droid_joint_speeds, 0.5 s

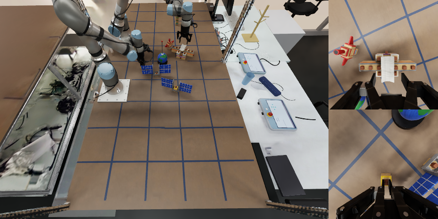R joints 117 -96 146 -140 -91 -18, 221 -118 50, 0 0 -100, 70 -71 0, 13. L joints -105 -119 -83 -67 90 -83, 615 68 151, 1 1 -100, 92 -38 1, 68. Camera 434 -1131 991, -1 49 -87, 100 -1 -1

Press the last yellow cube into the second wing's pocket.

[0.00, -0.34, -0.21, 0.55, 0.00, 0.00, 1.00, 0.00, 0.00, 0.00, 0.00, 0.00, 0.00, 0.23]
